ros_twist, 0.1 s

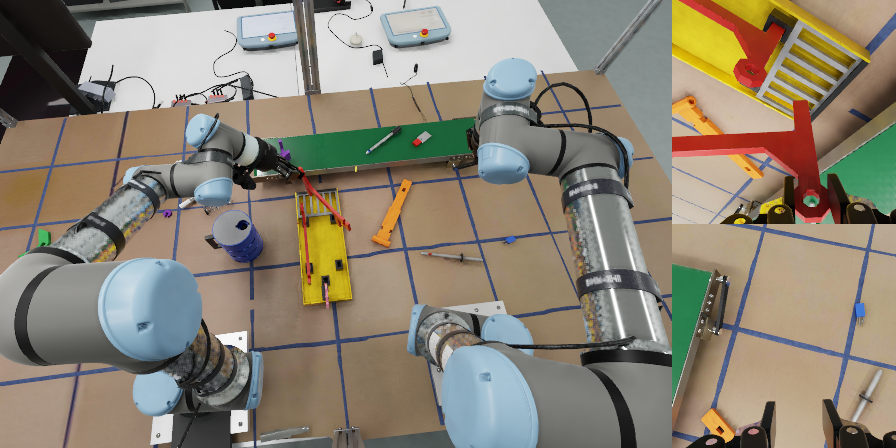R 406 -413 304, 7 -24 -97, -97 -26 -1, 35. L 522 57 194, 10 -57 -82, 84 48 -24, 26. Camera -36 -11 1019, 42 -3 -91, -11 -99 -2

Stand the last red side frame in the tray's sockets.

right_twist: {linear: {x: 0.000, y: 0.000, z: 0.000}, angular: {x: 0.00, y: 0.00, z: 0.00}}
right_gripper: {position: 0.034}
left_twist: {linear: {x: -0.099, y: -0.105, z: -0.041}, angular: {x: 0.10, y: -0.33, z: -0.74}}
left_gripper: {position: 0.000}
